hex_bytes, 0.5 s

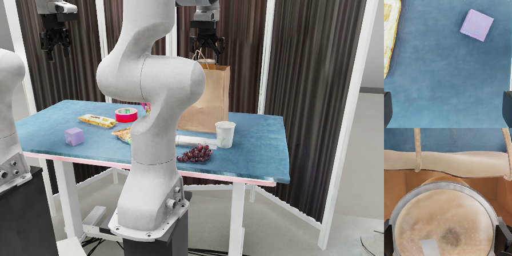R 58 218 1258, -1 100 -2, -96 0 30, 72. L -490 190 1166, 2 100 1, -24 2 -97, 85. Camera 504, 0 37 93, 100 0 0

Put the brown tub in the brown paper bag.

80380BAE9800800800A0F800800800800800800003
